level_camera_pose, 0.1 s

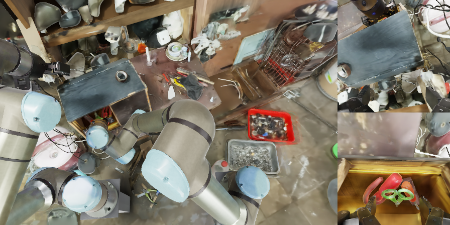R -363 890 432, -33 75 57, -86 1 -51, 71. L -403 534 446, -3 87 49, -100 1 -7, 88. Camera 954, -1 88 48, 100 2 0
R409723358467575557414501449071 L399634361497587549400501493088

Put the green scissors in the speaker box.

R411720355467575557414500449072 L399634362497587549400501493088
